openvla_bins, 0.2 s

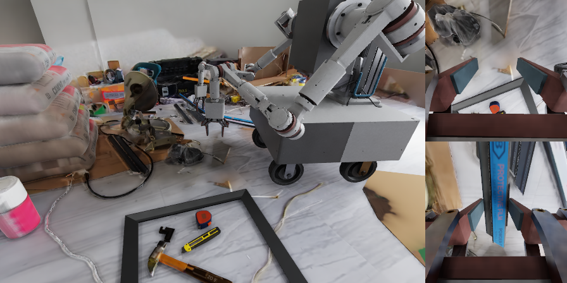R -97 -249 1616, -6 85 53, 87 -21 44, 42. L 12 -35 1030, 2 75 66, 99 6 -10, 66. Camera 733, 0 -87 -49

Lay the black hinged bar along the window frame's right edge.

130 128 129 128 125 127 0 128 128 128 128 128 128 214
